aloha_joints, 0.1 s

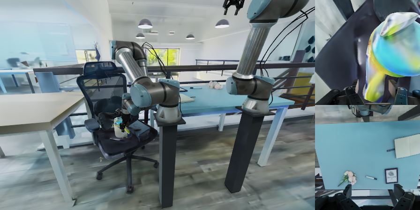R joints 74 -104 54 -57 -87 -15, 349 -262 664, 29 -3 -96, 2 100 -3, 87. L joints 112 -32 141 -211 -86 141, 302 596 -207, 16 14 -98, 87 -49 7, 66. Camera -661 506 350, 92 -18 -34, -19 -98 0
[1.949, -0.556, 2.455, -3.676, -1.497, 2.465, 0.75, 1.284, -1.817, 0.949, -0.990, -1.520, -0.270, 0.99]

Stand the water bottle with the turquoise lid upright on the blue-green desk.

[1.953, -0.519, 2.431, -3.690, -1.498, 2.469, 0.74, 1.284, -1.817, 0.949, -0.990, -1.520, -0.270, 1.00]
